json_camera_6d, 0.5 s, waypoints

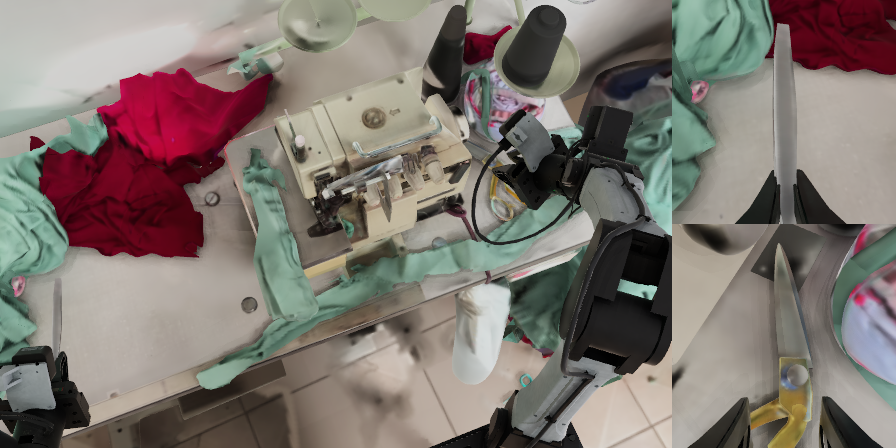R 270 -93 1103, -47 -20 86, 67 -71 20, 35. L -383 190 956, -9 -65 76, 99 -11 3, 8. Camera 1059, 0 -33 -94
{"right": {"position": [0.270, -0.093, 1.103], "rotation": [-0.570, -0.671, -0.475, 0.672, -0.713, 0.201], "gripper": 0.035}, "left": {"position": [-0.383, 0.190, 0.956], "rotation": [-0.061, -0.757, -0.651, 0.994, -0.106, 0.029], "gripper": 0.008}}

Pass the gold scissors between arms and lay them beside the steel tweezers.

{"right": {"position": [0.273, -0.099, 1.108], "rotation": [-0.568, -0.677, -0.467, 0.685, -0.704, 0.188], "gripper": 0.036}, "left": {"position": [-0.393, 0.205, 1.014], "rotation": [-0.101, -0.754, -0.648, 0.982, -0.181, 0.057], "gripper": 0.000}}
